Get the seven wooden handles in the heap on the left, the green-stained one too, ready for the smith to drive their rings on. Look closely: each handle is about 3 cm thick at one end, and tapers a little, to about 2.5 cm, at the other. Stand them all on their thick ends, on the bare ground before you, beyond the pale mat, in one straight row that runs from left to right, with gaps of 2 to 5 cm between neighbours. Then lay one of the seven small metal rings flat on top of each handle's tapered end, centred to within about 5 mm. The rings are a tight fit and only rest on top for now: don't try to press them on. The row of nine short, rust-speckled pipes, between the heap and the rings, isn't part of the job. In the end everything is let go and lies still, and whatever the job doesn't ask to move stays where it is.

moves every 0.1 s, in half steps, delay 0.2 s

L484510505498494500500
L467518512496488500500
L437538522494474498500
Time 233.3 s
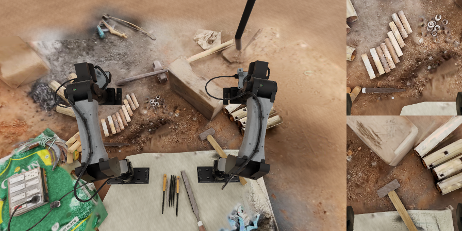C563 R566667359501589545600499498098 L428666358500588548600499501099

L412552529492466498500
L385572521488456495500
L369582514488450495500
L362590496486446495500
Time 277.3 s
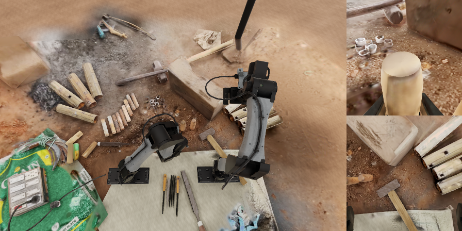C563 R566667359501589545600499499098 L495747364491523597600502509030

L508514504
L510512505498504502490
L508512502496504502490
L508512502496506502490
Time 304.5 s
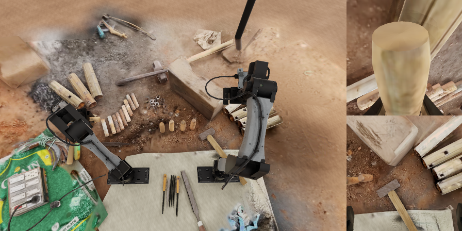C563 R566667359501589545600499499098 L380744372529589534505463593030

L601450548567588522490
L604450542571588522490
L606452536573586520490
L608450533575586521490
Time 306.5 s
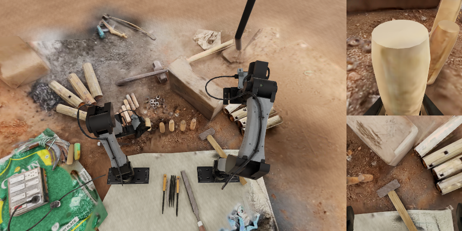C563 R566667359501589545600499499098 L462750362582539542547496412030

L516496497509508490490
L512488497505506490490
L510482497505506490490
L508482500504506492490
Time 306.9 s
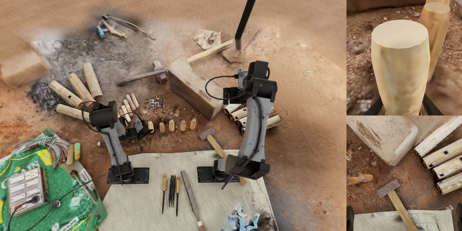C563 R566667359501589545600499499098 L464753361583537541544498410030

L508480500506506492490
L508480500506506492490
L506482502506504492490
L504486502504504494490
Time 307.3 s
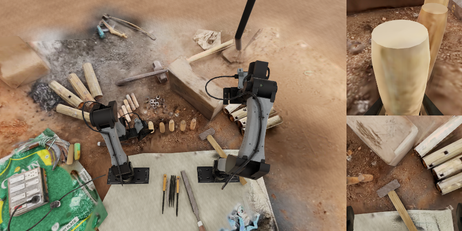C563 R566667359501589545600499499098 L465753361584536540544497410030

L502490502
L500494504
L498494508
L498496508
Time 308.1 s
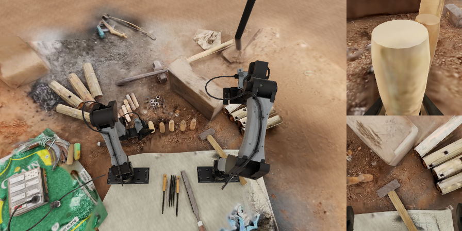C563 R566667359501589545600499499098 L465751360586533539542497409030

hold
hold
hold
hold
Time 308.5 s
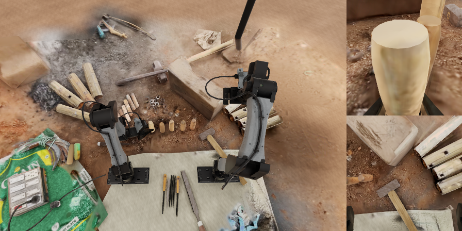C563 R566667359501589545600499499098 L465751361586533539542498409030

hold
L498510502
L496520502500498500490
L496526500
L498532494
L501532490492498498490
L500528492
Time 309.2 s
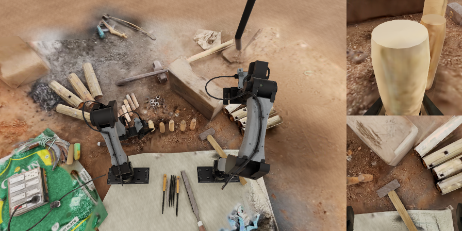C563 R566667359501589545600499499098 L465752362586532539542500409030

L500530492494498498490
L501530490492498498490
L501526490490498497490
L501520490490498497490
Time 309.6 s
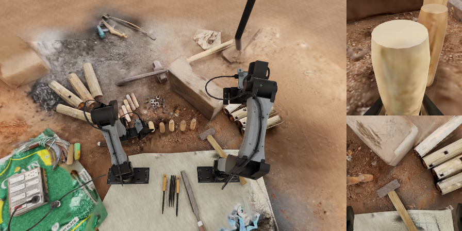C563 R566667359501589545600499499098 L465754362586532540542502409030

L500518492492498498490
L500518492492498498490
L501518490492498498490
L501516490492498498490
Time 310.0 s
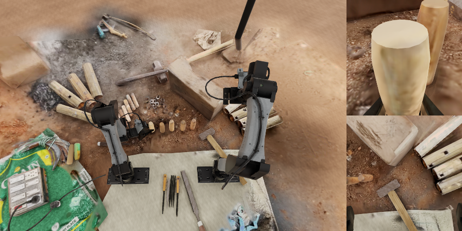C563 R566667359501589545600499499098 L465755362586532540542502409030

L500512492492498498490
L500508494
L500508494
L500508494
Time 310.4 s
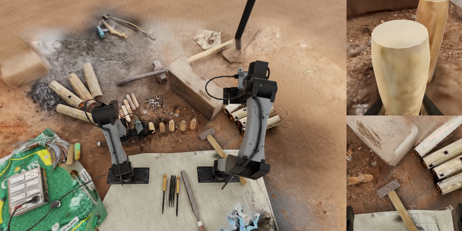C563 R566667359501589545600499499098 L465756362586532540542500409030

L500508496
L500508496
L500508496
L500506496
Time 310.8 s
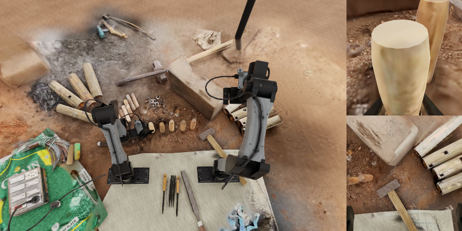C563 R566667359501589545600499499098 L465756362586531540542500409030

L500506496
L500506496
L500506496
L500506496
L500506496
L498506498
L498506500
L498504500
L500504498
L500504498
L500504498
L500504498
L498504498
L498504498
L500504498
L500504498500500502524
L500504500500500502524
L500496502502500500516
L502484508508502498500
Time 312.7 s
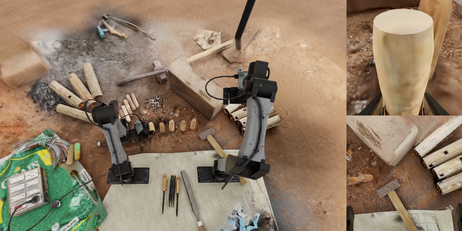C563 R566667359501589545600499499098 L465759360585535540544496410053

L502482508508504496500
L502482508510504497500
L494480504510504497500
L488478501508504498500
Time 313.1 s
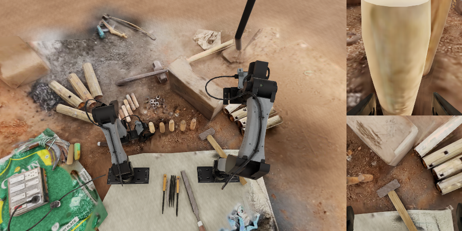C563 R566667359501589545600499499098 L465759360585535540544495410053

L474474498510502501500
L462470504516502503500
L453456513520502505500
L449442523521502509500
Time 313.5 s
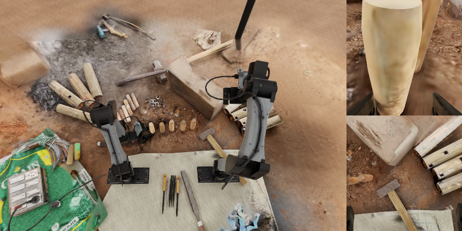C563 R566667359501589545600499499098 L463758356586535537544487411053

L435432540519500515500
L425434550511498521500
L401446552494492532496
L383458551478490539500
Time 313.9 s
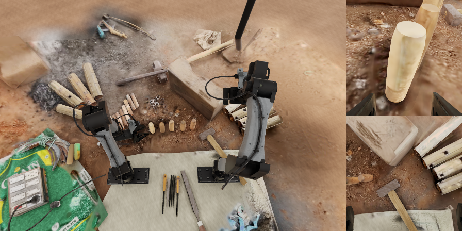C563 R566667359501589545600499499098 L455749358585537536545481413053

L365472542461486546500
L356486533451484551500
L349496515441480553500
L346500501435474552500
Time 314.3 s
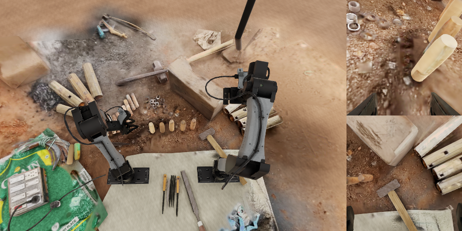C563 R566667359501589545600499499098 L437742364576557531555470422050

L343506483431470552500
L343514471427468550500
L344520457425464548500
L343520448425464550500
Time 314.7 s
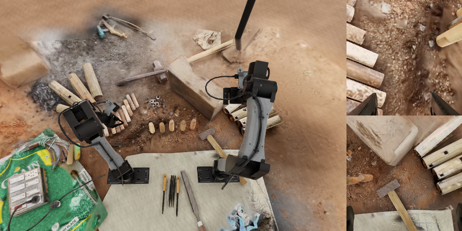C563 R566667359501589545600499499098 L414738365556581517572462442050

L343514438427462552500
L342510434429462554500
L342506426431460556500
L342504422432460558500
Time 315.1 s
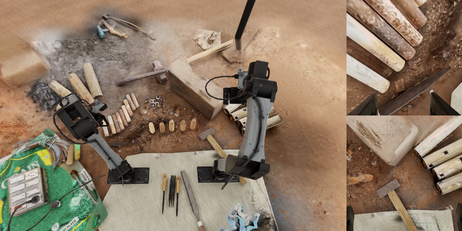C563 R566667359501589545600499499098 L392739358536593494589464471050

L343502414432462560500
L345500411434462562500
L355502411438466562500
L365502412442468561500
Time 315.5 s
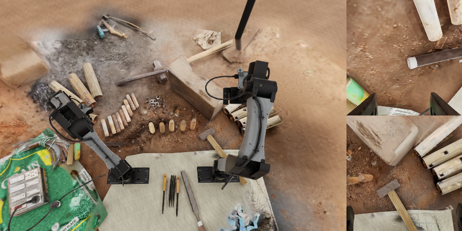C563 R566667359501589545600499499098 L370739348515594469599484498050

L390508423451476553500
L410516432459480546500
L439524444470488530500
L455530455481494521500
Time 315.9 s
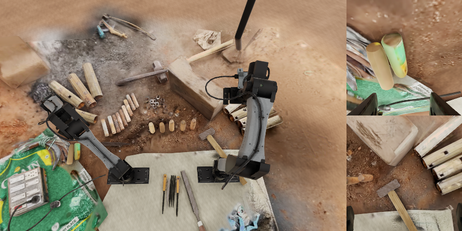C563 R566667359501589545600499499098 L354741337499586449599509514050

L470520468487498513500
L486514473488500505500
L493510480490500503500
L493510482490500503500
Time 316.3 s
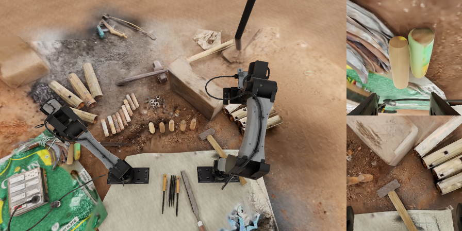C563 R566667359501589545600499499098 L349743334494584446597517516050

L493510482490500501500
L493508484490500503500
L495508486492500502500
L497506488
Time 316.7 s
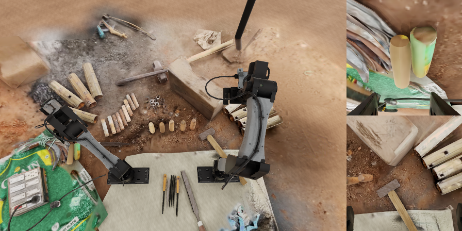C563 R566667359501589545600499499098 L349744333493583444597519515050

L498504492
L500504496
hold
hold
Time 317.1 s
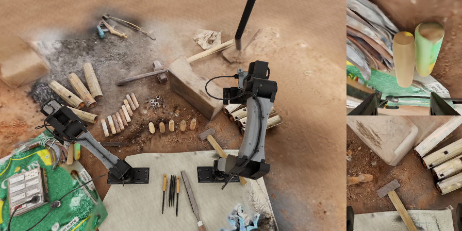C563 R566667359501589545600499499098 L348744332492581442597520515050

hold
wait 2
L501500486504500500500
L502502472506500500500
L501498444514502501500
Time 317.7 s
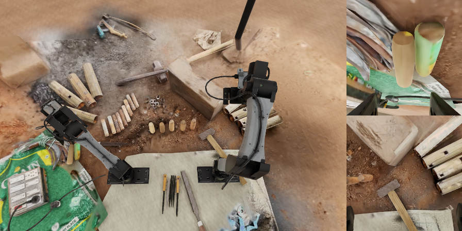C563 R566667359501589545600499499098 L348746331492581442597520515050

L492484429524506505500
L486476439528508506500
L487482457526510504500
L493494484518512501500
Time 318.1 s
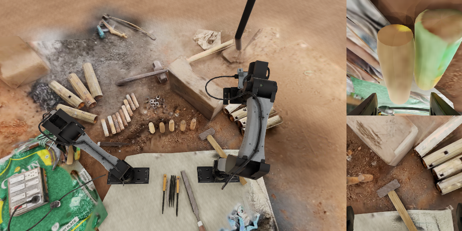C563 R566667359501589545600499499098 L349752319492584447596520518050

L498496496512510497500
L494492504510508501500
L488492505510506503500
L490494499510504503500
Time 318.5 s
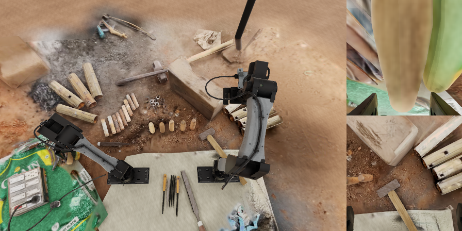C563 R566667359501589545600499499098 L349755315491587451597519517050

L490496499508504502500
L490502499508504500500
L492504500506504500500
L496502502506502498500
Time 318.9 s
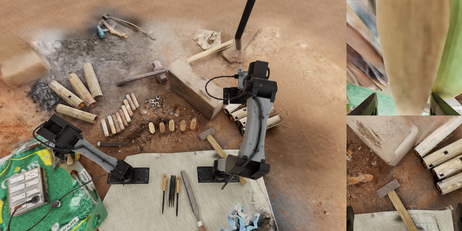C563 R566667359501589545600499499098 L347757313489587452597520516050

L500500504506502496500
L500498506506502496500
L500498506506504496500
L500498506506504498500
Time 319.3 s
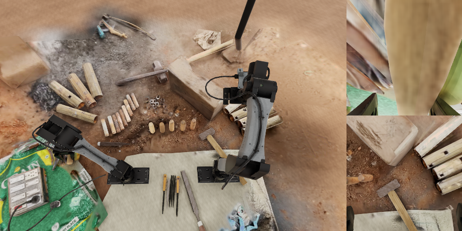C563 R566667359501589545600499499098 L347757313489588453597521516050

L500498508504504498500
L500496506
L500496506
L500496506
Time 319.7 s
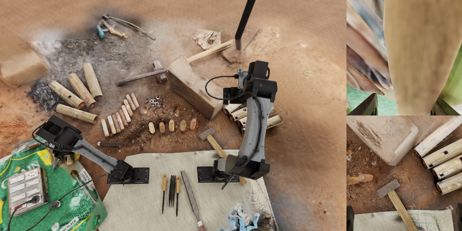C563 R566667359501589545600499499098 L347758313489588453597520515050

L500496506
L500496504
L500496504
L500496504
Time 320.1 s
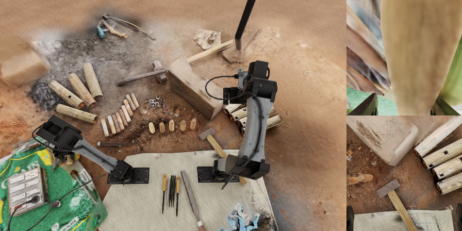C563 R566667359501589545600499499098 L347758313489588453597519514050

L504496508504500500510
L509496511504500500510
L513496511502500500513
L515496509502500500508
L515496509502498500510
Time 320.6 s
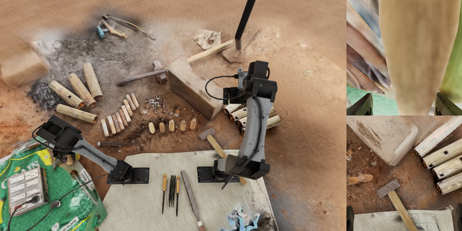C563 R566667359501589545600499499098 L347757313489588454597519514064

L517498511502500500507
L517498511502498500508
L519500509500498500505
L513502509
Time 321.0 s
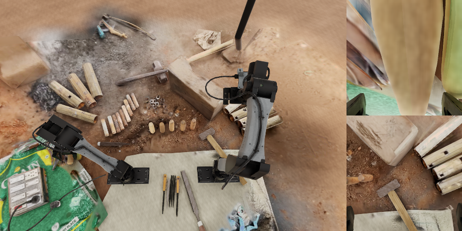C563 R566667359501589545600499499098 L348756313489588454597520514074

L512504507
L510504507
L510504507
L512504507
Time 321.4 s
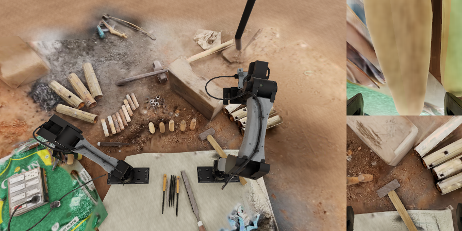C563 R566667359501589545600499499098 L348756313489588454597520515076

L510504507
L508504506
L506504504
L504506504
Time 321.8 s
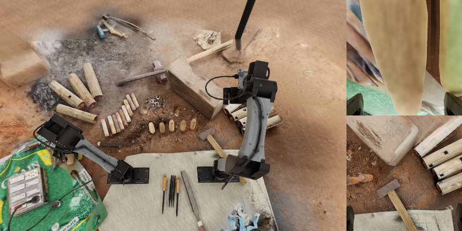C563 R566667359501589545600499499098 L349756313488588453597521515076

L504506504
L506504504
L506504504
L504504504
L504504504
L504506504
L504506504
L504504504
L504502504502500496486
L504498504502500498486
L496498506498496498473
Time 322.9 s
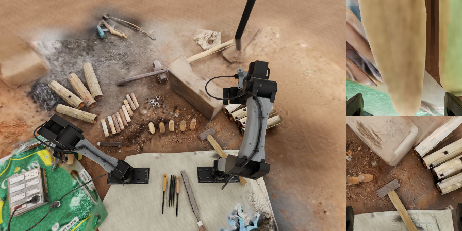C563 R566667359501589545600499499098 L350756314489588454597520515070

L490498505492492500480
L480502505486490501491
L474510496482488505500
L473512490482490505500
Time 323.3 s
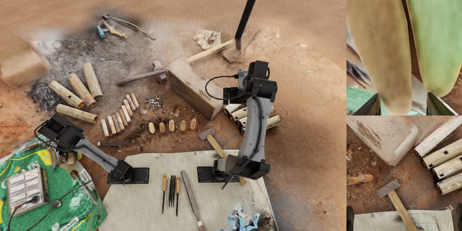C563 R566667359501589545600499499098 L352756316495588454597516519043

L473514490484492507500
L473516490486494507500
L475518490490498507500
L475518490492498508500
